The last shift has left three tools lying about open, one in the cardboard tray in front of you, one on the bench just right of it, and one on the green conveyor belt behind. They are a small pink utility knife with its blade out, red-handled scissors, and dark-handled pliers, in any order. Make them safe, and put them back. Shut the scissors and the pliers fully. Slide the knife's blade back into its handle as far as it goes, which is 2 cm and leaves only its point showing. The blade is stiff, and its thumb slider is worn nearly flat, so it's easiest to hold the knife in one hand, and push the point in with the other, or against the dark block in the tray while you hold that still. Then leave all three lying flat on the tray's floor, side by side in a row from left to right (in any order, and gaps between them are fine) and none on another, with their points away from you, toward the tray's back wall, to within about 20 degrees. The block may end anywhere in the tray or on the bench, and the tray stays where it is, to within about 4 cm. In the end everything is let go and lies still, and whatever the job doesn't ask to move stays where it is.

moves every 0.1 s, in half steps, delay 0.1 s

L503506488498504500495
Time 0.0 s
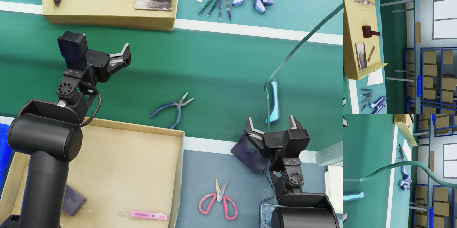C570 R565688322495529596600500505107e564650186 L460654360526525593597498474107e429653227

L506510477494510503495
L510524447489520505482e437488477
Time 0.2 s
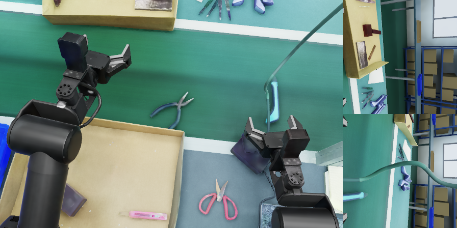C570 R565688322495529596600500505107e564650186 L460655359528526592596498472104e428653226

L514530424485528506484e420482466
L519546399479536512474
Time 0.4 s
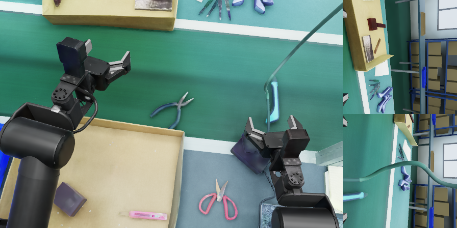C570 R565688322495529596600500505107e564650186 L462657353535531588593497464094e422652223

L524550387477542515483
L521552381478542517478
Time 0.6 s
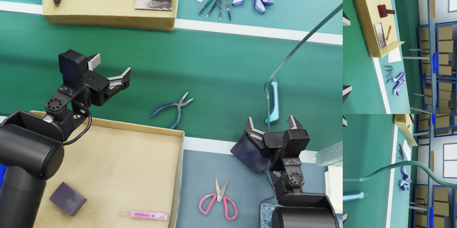C570 R565688322495529596600500505107e564650186 L465662342546539580587498451079e413649219

L521552381478542518486
L523552379478544520483
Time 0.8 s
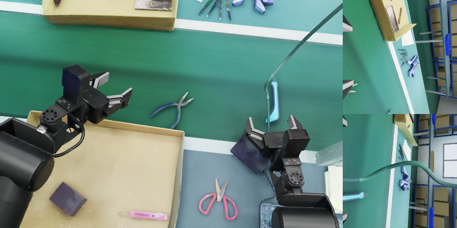C570 R565688322495529596600500505107e564650186 L466666333553546572581498441070e407647216

L525552379480544522490
L527552378482544522488
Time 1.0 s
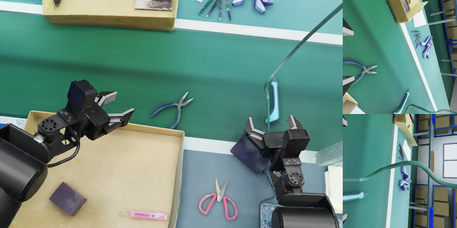C570 R565688322495529596600500505107e564650186 L469671321560555559571499429059e400642214

L527554376484544524492
L525554377487544526491
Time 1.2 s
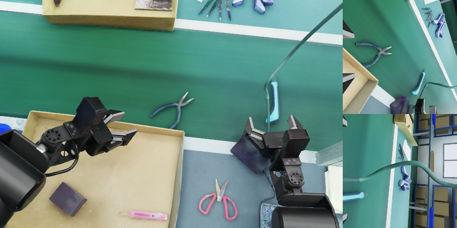C570 R565688322495529596600500505107e564650186 L472677306563565542556499417050e392636214

L527552374487546526494
L527552376489546525494
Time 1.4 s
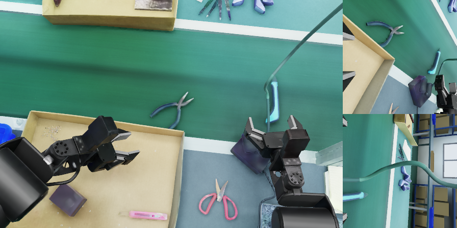C570 R565688322495529596600500505107e564650186 L474682296563571532546500411046e388632215

L527550378493546527500
L525548379495544527500
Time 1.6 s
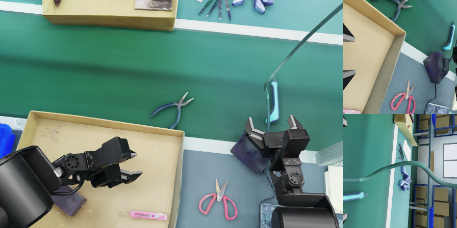C570 R565688322495529596600500505107e564650186 L476687284560578519531500405042e384629218

L527546382495542525500
L523538401496536521500
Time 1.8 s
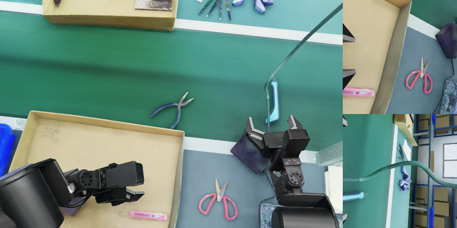C570 R565688322495529596600500505107e564650186 L478692272554584509515501401040e383627222

L521528417498530516500
L514518446499520510500
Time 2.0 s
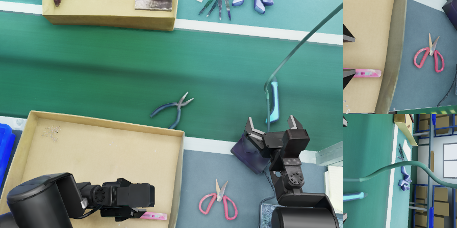C570 R565688322495529596600500505107e564650186 L480697260546589500500501400040e385629226

L512510464498512504500
L504504485
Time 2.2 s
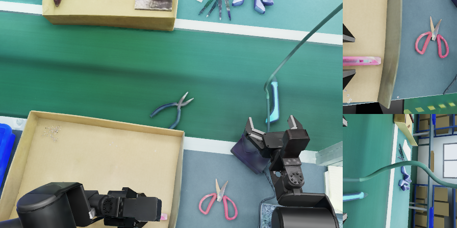C570 R565688322495529596600500505107e564650186 L481699255543590497494500400040e386630228

L503500494
hold
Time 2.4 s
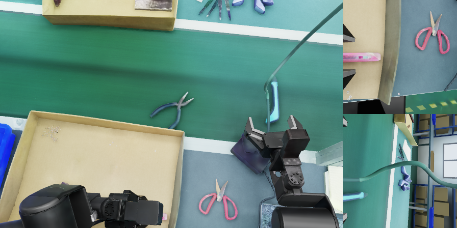C570 R565688322495529596600500505107e564650186 L482700254542591497493500400040e386630228

hold
L510508497
L518518496
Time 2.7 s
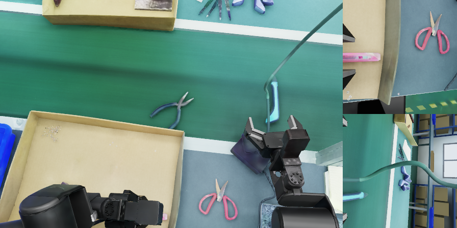C570 R565688322495529596600500505107e564650186 L482700254542591497492500400040e387630228

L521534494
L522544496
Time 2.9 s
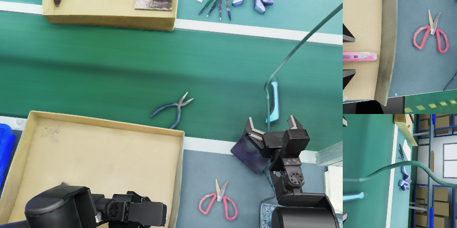C570 R565688322495529596600500505107e564650186 L484702253543590497492500400040e388632228

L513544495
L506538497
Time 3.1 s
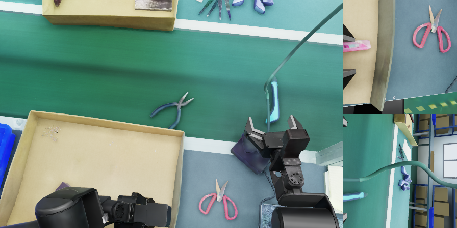C570 R565688322495529596600500505107e564650186 L486706253543590497492500400040e391634228

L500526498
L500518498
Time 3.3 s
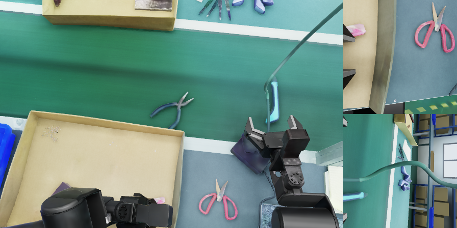C570 R565688322495529596600500505107e564650186 L487709253543590497492500400040e391635228

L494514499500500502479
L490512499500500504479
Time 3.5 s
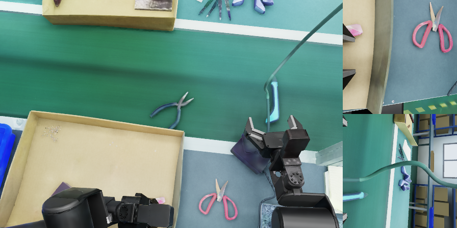C570 R565688322495529596600500505107e564650186 L488709253544590497492501400037e392635228

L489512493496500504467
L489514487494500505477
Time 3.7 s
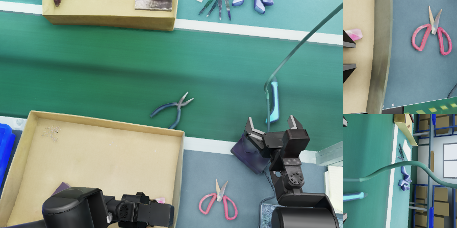C570 R565688322495529596600500505107e564650186 L488709254543590498492502400017e392635228

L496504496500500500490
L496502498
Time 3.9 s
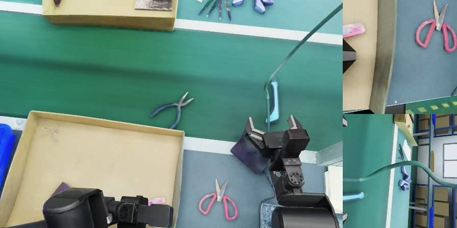C570 R565688322495529596600500505107e564650186 L487710253543590497492500400000e392635228

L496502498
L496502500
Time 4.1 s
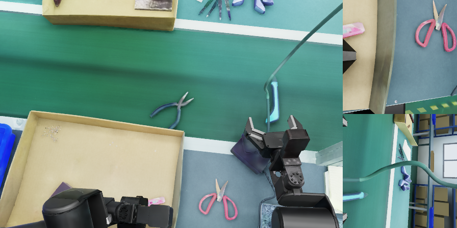C570 R565688322495529596600500505107e564650186 L487710253543590497492501400000e392635228

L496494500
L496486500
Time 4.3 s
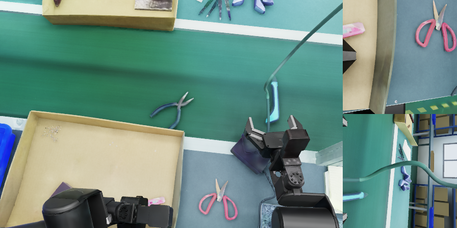C570 R565688322495529596600500505107e564650186 L487710253543590497492501400000e392635228

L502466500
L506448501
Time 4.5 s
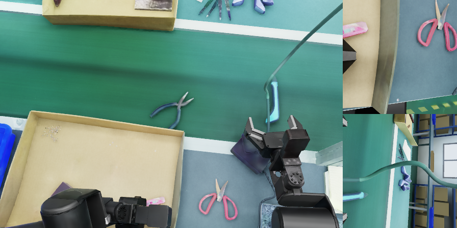C570 R565688322495529596600500505107e564650186 L486709252542591496492500400000e391635228

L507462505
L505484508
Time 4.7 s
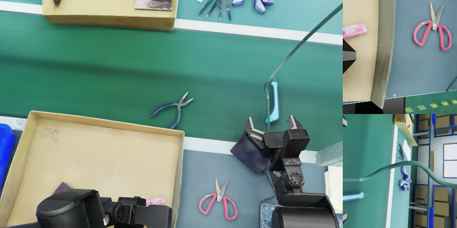C570 R565688322495529596600500505107e564650186 L486704252542591496492499400000e391634228

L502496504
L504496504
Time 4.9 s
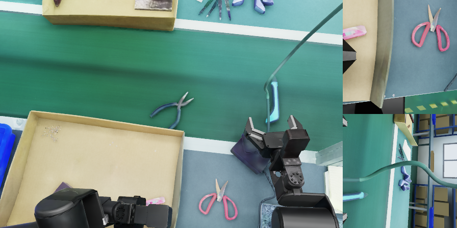C570 R565688322495529596600500505107e564650186 L486704252542591497492500400000e390634229

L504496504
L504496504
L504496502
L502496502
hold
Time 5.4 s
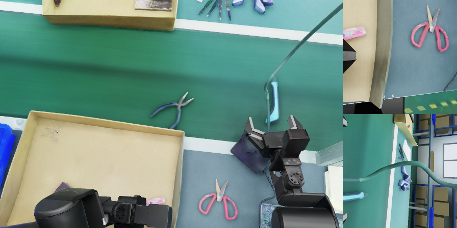C570 R565688322495529596600500505107e564650186 L486703253542591497492500400000e390634229

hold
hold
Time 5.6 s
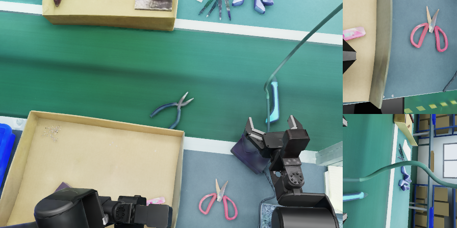C570 R565688322495529596600500505107e564650186 L487703253542590497492500400000e390634229

hold
L499496510500488500521
L496494523500476500521
L498500520498474500533
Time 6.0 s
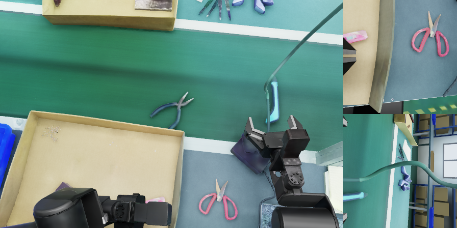C570 R565688322495529596600500505107e564650186 L486703254542591499495501400004e391634228

L498510520498474500521
L498522522498470500512
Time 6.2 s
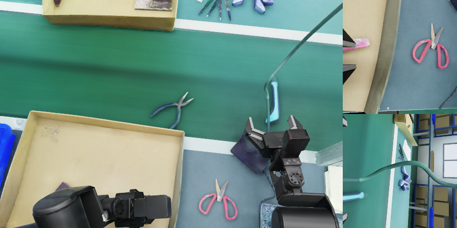C570 R565688322495529596600500505107e564650186 L486703257542591504507501400030e393637224

L495534527498466500500
L496536515498478500500
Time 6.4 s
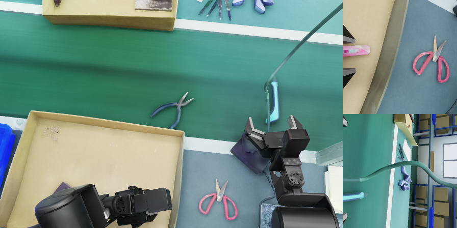C570 R565688322495529596600500505107e564650186 L486705260542590509518501402037e395639221

L496534504498490500500
L498524498
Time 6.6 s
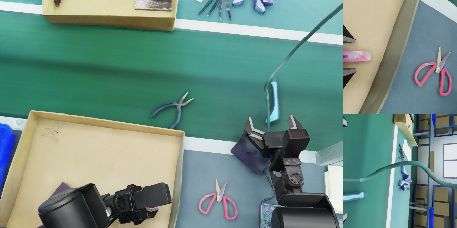C570 R565688322495529596600500505107e564650186 L486708262541590511524501403037e397641218

L498516496
L498508496498498500482
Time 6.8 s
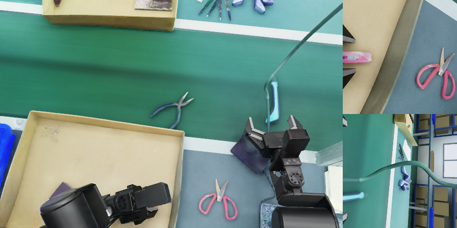C570 R565688322495529596600500505107e564650186 L485710262541590512525501403037e397641217

L498502496498498500482
L498502498498500500469
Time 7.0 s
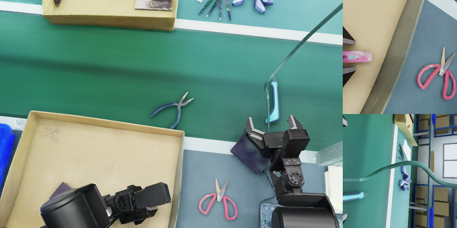C570 R565688322495529596600500505107e564650186 L485710262541590511526501403028e397641217

L498502498498500500477
L498502500500500502483
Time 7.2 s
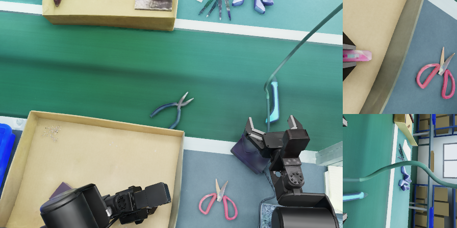C570 R565688322495529596600500505107e564650186 L485710262541590511526500403018e397641216

L498504498500500502483
L498502498500500500483
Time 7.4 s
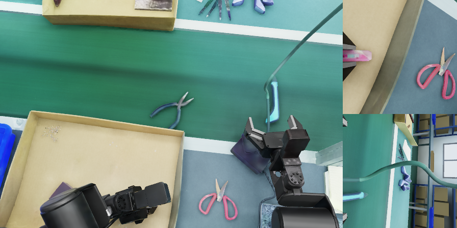C570 R565688322495529596600500505107e564650186 L485710262541590511526500403018e397641217

L498494498
L498486498
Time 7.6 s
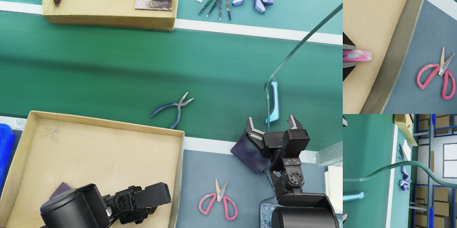C570 R565688322495529596600500505107e564650186 L485710262541590511526501403018e397641216

L502466500
L504450502
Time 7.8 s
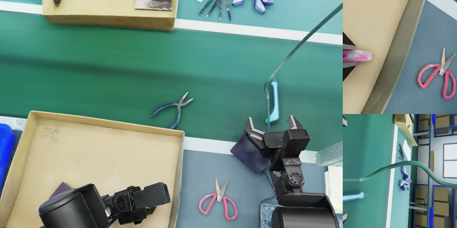C570 R565688322495529596600500505107e564650186 L485709262540591511526500403018e397641217

L504464502
L504484502
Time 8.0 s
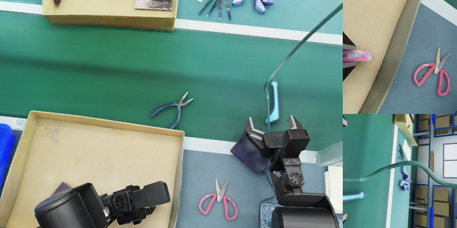C570 R565688322495529596600500505107e564650186 L485704262541591511526500403018e397640218

hold
hold
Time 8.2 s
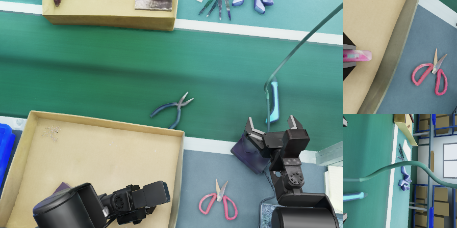C570 R565688322495529596600500505107e564650186 L485703262541591511526500403018e397640218

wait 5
R498490500505500506491 L498496502500508500490
R496480500509500511491 L494490503500516500490
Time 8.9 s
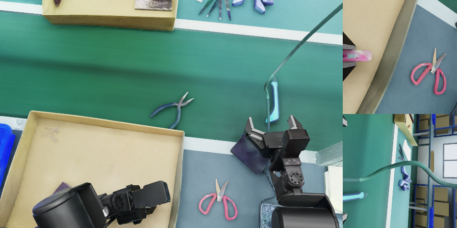C570 R565688322495528596600500505106e563650186 L485703262541590511525500403018e396640219

R486462498513504527467e513496489 L489484509502534502490
R473448495516506540471e508494485 L485480512504550502490
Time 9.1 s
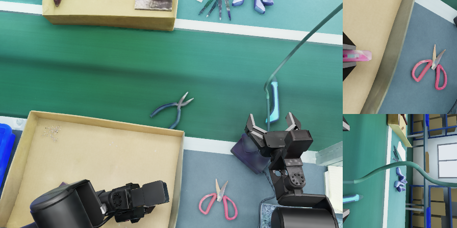C570 R564684323494523597600507504096e563650185 L484702262542590507516500401018e394637223

R433446491507506549460 L474484521508564501490
R402454488495508561468 L468490522508572501490
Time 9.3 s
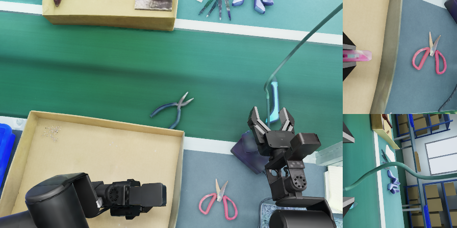C570 R562680323493518598598518503076e565650184 L484699262543590501502500400018e390634229

R378466487483502562461e462498486 L464498524508572501490
R374482486476498555475e483500496 L466500524506572501490
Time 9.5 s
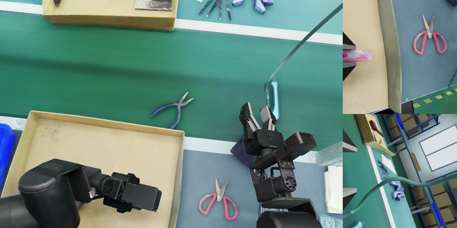C570 R553676321493518598592539500053e558650182 L482698264543590492475503403018e385626237

R368494486471486545476 L466502524506572501490
R366502484467480544486 L469502528508570499490
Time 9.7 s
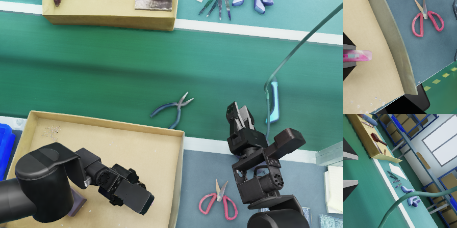C570 R537675319486528595579561494028e555650182 L478697265539590479444505417018e383621242

R374506488468476538485 L469502528506570497490
R374512488467470534491e516514551 L471502525504570498490
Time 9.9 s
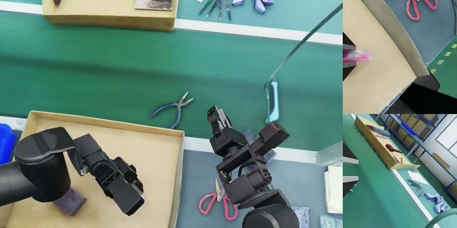C570 R523676317473537589570571491017e553651184 L475697267533590471424508436018e384619246

R378522487467466528493e536514569 L471502527504570498490
R380530487468460524500 L473502525504572496490
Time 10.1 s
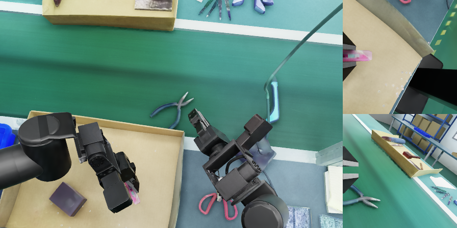C570 R510678316458544580561579489010e553652189 L472697269526590464410509458018e387619251

R382536485466456522500 L475502527504570496490
R386540484466456520500 L477500525502568496490
